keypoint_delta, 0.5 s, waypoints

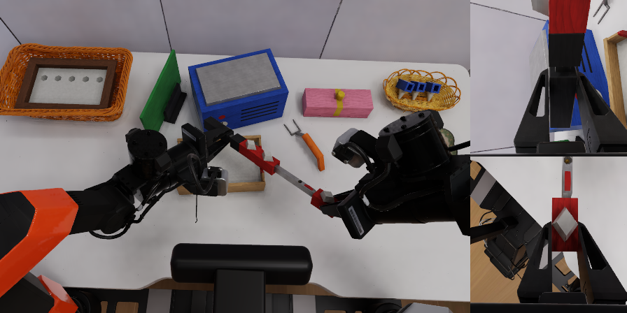R 157 521 154, -49 85 19, 72 28 63, 20. L -8 594 312, 73 27 62, 1 91 -41, 22. Camera 744, 2 91 41, 100 -2 0

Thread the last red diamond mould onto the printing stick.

R495503506514506512486495487 L503498496501479509502519491
